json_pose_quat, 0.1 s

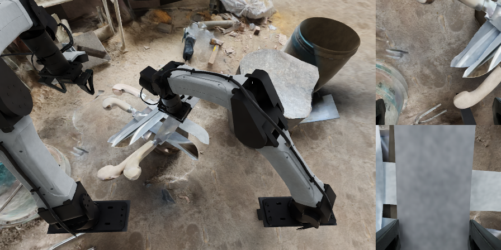R 347 57 242, 20 -12 -97, -55 -84 -1, 59. L 371 386 361, -6 -6 -100, -14 -99 7, 97. Camera -23 45 820, 49 -4 -87, -3 -100 3
{"right": {"position": [0.347, 0.057, 0.242], "rotation": [0.031, 0.952, -0.285, 0.112], "gripper": 0.059}, "left": {"position": [0.371, 0.386, 0.361], "rotation": [0.032, 0.996, -0.072, -0.029], "gripper": 0.097}}

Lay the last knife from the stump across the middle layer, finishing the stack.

{"right": {"position": [0.342, 0.054, 0.227], "rotation": [0.072, 0.938, -0.305, 0.148], "gripper": 0.018}, "left": {"rotation": [0.031, 0.996, -0.072, -0.030], "gripper": 0.098}}
